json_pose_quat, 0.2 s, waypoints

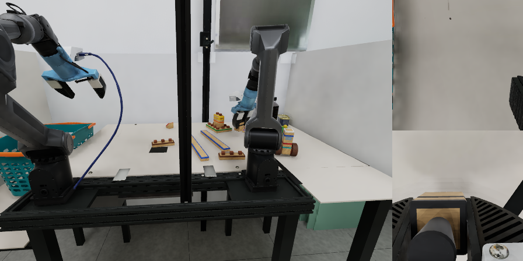R 359 -335 64, 28 17 -95, 55 -84 2, 31. L 222 273 231, 67 -9 -74, -11 -99 3, 94. Camera -494 -54 318, 95 -8 -31, -9 -100 0
{"right": {"position": [0.359, -0.335, 0.064], "rotation": [0.040, -0.945, -0.284, -0.159], "gripper": 0.031}, "left": {"position": [0.222, 0.273, 0.231], "rotation": [0.032, 0.932, -0.044, 0.359], "gripper": 0.094}}

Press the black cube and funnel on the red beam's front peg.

{"right": {"position": [0.340, -0.362, 0.078], "rotation": [0.028, -0.962, -0.215, -0.165], "gripper": 0.000}, "left": {"gripper": 0.096}}
